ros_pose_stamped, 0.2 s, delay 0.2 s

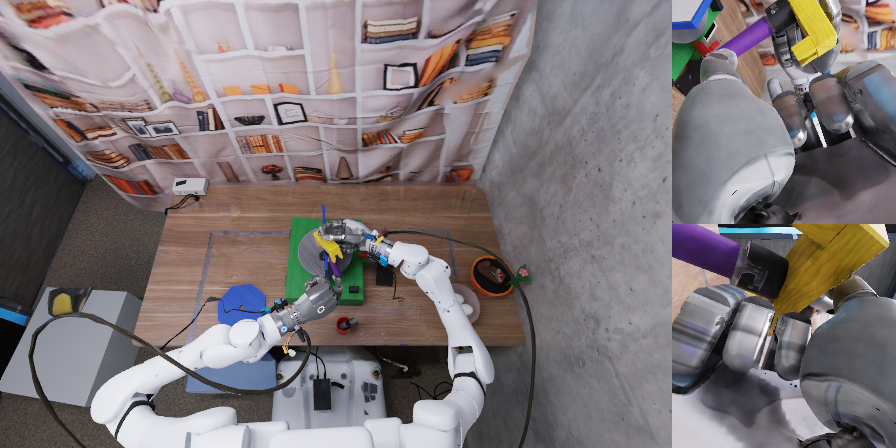R 525 13 414, -32 94 13, -73 -34 59, 11, tips -45 -153 228, -45 -172 228, -19 -137 132, 1 -142 128, 18 -151 119. L 404 2 367, 91 2 -41, 21 -87 44, 41, tips -82 139 222, -81 190 223, -42 139 132, -21 145 131, -2 149 119. Camera 58 -13 1304, 49 -2 -87, -1 -100 1
right_pose: {position: {x: 0.5246, y: 0.0130, z: 0.4144}, orientation: {x: -0.388, y: 0.532, z: 0.719, w: 0.222}}
right_gripper: {position: 0.0111}
right_thumb: {thumb_x: -0.0453, thumb_y: -0.1531, thumb_z: 0.2277}
right_index: {index_x: -0.0445, index_y: -0.1721, index_z: 0.2282}
right_middle: {middle_x: -0.0189, middle_y: -0.1374, middle_z: 0.1317}
right_ring: {ring_x: 0.0007, ring_y: -0.1420, ring_z: 0.1281}
right_little: {little_x: 0.0178, little_y: -0.1508, little_z: 0.1191}
left_pose: {position: {x: 0.4035, y: 0.0018, z: 0.3670}, orientation: {x: 0.810, y: 0.215, z: 0.529, w: 0.131}}
left_gripper: {position: 0.0412}
left_thumb: {thumb_x: -0.0819, thumb_y: 0.1389, thumb_z: 0.2224}
left_index: {index_x: -0.0813, index_y: 0.1902, index_z: 0.2225}
left_middle: {middle_x: -0.0418, middle_y: 0.1393, middle_z: 0.1318}
left_ring: {ring_x: -0.0207, ring_y: 0.1447, ring_z: 0.1313}
left_little: {little_x: -0.0016, little_y: 0.1490, little_z: 0.1191}

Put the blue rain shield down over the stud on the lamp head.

right_pose: {position: {x: 0.5819, y: -0.0293, z: 0.3696}, orientation: {x: -0.409, y: 0.513, z: 0.641, w: 0.398}}
right_gripper: {position: 0.0000}
right_thumb: {thumb_x: -0.0454, thumb_y: -0.1528, thumb_z: 0.2278}
right_index: {index_x: -0.0443, index_y: -0.1715, index_z: 0.2279}
right_middle: {middle_x: -0.0190, middle_y: -0.1375, middle_z: 0.1315}
left_pose: {position: {x: 0.4059, y: 0.0620, z: 0.3497}, orientation: {x: 0.822, y: 0.385, z: 0.390, w: 0.157}}
left_gripper: {position: 0.0436}
left_thumb: {thumb_x: -0.0819, thumb_y: 0.1391, thumb_z: 0.2223}
left_index: {index_x: -0.0812, index_y: 0.1899, index_z: 0.2225}
